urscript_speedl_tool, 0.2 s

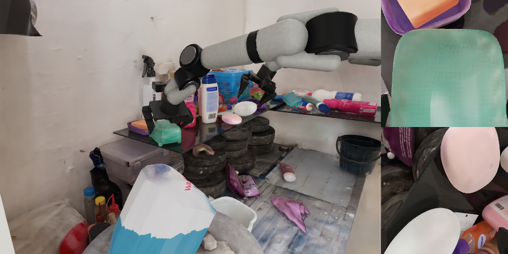R 220 212 988, -45 88 14, -89 -45 -4, 84. L -78 252 768, -23 83 51, 91 0 42, 89. Camera 574, 0 31 95, 100 0 0

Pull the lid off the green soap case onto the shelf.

speedl(in_tool([0.096, 0.038, 0.000, -0.04, -0.28, -0.65]), a=5) # right
rq_move(0) # right
speedl(in_tool([-0.001, -0.002, -0.001, 0.00, 0.00, 0.00]), a=5) # left
rq_move(0) # left
